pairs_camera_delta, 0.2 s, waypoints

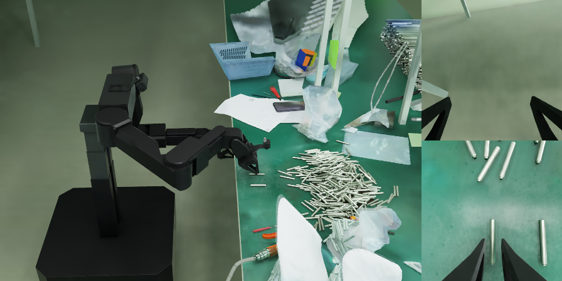R 174 113 1933, 50 72 49, 0 56 -83, 19. L 107 45 2543, 82 39 43, 5 69 -72, 99. Base. Camera 1212, 0 -83 -56

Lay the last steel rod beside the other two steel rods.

R: position x=+21 y=+1 z=-19 rotation rx=+0.0 ry=+3.2 rz=+1.6 grip=+13 | L: grip=-1 | base forward=+0 left=+0 turn_left=+0.0
